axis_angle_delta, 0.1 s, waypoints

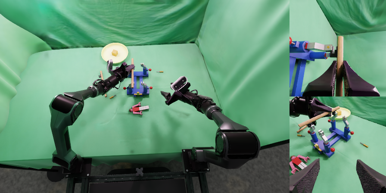R 325 -180 151, 65 57 -51, 66 -75 0, 69. L 480 9 137, 64 -75 -17, 0 -22 97, 12. Camera -89 -36 883, 45 -2 -89, -3 -100 1

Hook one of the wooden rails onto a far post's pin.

right position: 0.0 0.0 0.0; rotation: 0.14 -0.68 -0.71 0.4; gripper: 6.9
left position: 0.1 0.2 -0.6; rotation: -0.61 0.76 0.21 1.0; gripper: 0.1
